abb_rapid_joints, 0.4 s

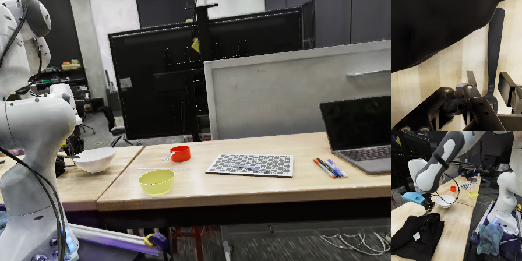R joints 50 22 -12 -121 6 143 107, 459 346 27, -1 -2 -100, 96 28 -1, 32. Camera -376 -596 375, 90 37 -23, 36 -93 -11
MoveAbsJ [49.6,22.3,-12.2,-121.1,6.2,142.5,107.2], vmax, fine, tool0;
g_MoveTo 32.1;

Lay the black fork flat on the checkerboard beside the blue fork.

MoveAbsJ [48.9,24.7,-11.6,-120.0,7.4,144.3,105.9], vmax, fine, tool0;
g_MoveTo 32.2;
